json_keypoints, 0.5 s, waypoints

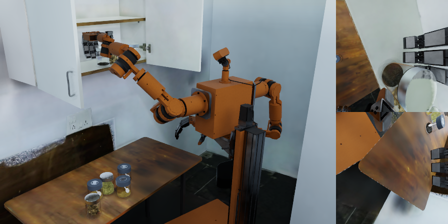R 344 -52 165, -14 10 -98, -99 -5 14, 114, tips -129 -30 147, -224 -160 112, -204 -195 107, -176 -221 96. L 691 455 780, -13 -16 -98, 73 66 -20, 54, tips -129 53 135, -171 140 124, -118 142 128, -91 163 116. Base. Head 28 33. Camera -1217 1280 1128, 77 -54 -34, -58 -82 0
{"right": {"points": [361.5, -64.3, 282.8, 410.5, -48.4, 155.3, 278.0, -55.7, 174.0], "thumb": [-128.6, -30.0, 147.5], "index": [-223.7, -160.5, 112.0], "middle": [-204.5, -195.2, 106.9], "ring": [-175.8, -220.7, 95.5]}, "left": {"points": [706.0, 473.4, 897.4, 718.0, 479.1, 772.5, 664.1, 430.3, 787.1], "thumb": [-129.2, 53.2, 134.9], "index": [-170.8, 139.6, 124.0], "middle": [-118.3, 141.6, 127.7], "ring": [-90.8, 163.2, 116.2]}, "base": [0.0, 0.0, 0.000], "head": [0.488, 0.576]}

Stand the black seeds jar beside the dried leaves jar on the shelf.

{"right": {"points": [361.2, -63.4, 282.7, 410.2, -48.9, 155.1, 277.6, -54.7, 174.0], "thumb": [-129.0, -29.9, 147.4], "index": [-223.2, -160.2, 112.2], "middle": [-204.0, -195.0, 107.9], "ring": [-175.3, -220.4, 96.0]}, "left": {"points": [704.4, 476.0, 891.2, 728.8, 491.2, 762.7, 650.0, 420.6, 784.9], "thumb": [-129.8, 49.4, 137.2], "index": [-179.9, 148.2, 125.5], "middle": [-154.8, 176.8, 124.0], "ring": [-125.5, 199.1, 113.1]}, "base": [0.0, 0.0, -0.001], "head": [0.481, 0.574]}
